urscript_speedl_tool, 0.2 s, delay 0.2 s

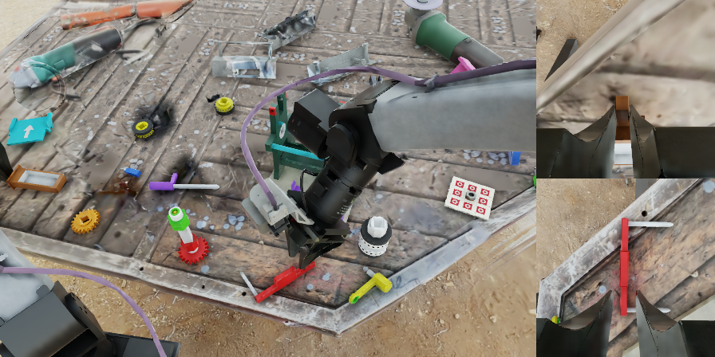R 4 504 253, -58 71 -40, -55 2 83, 21. L -568 541 472, -8 100 2, 16 -1 99, 12. Camera 558, -6 78 62, 100 8 0

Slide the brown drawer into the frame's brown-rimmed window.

speedl(in_tool([0.000, 0.000, 0.000, 0.00, 0.00, 0.00]), a=5) # right
rq_move(193) # right
speedl(in_tool([-0.122, 0.042, -0.094, -0.07, -0.12, 0.11]), a=5) # left
rq_move(255) # left
